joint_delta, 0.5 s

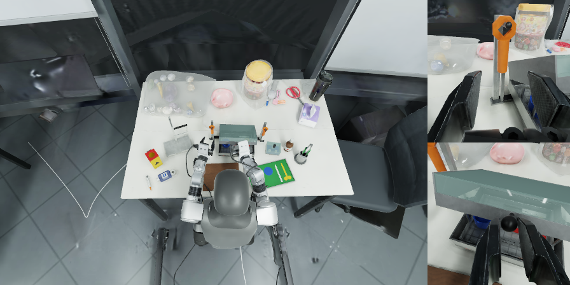R joints -35 -5 7 -30 27 74 -19, 372 -49 134, 88 25 -39, 29 -96 3, 16. L joints -20 6 -1 -10 -5 19 -4, 399 103 129, 98 -22 -1, -22 -98 0, 45. Camera -173 44 1160, 47 3 -88, 5 -100 -1

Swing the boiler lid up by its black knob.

R322467462716485370569495 L500500500500500500500499
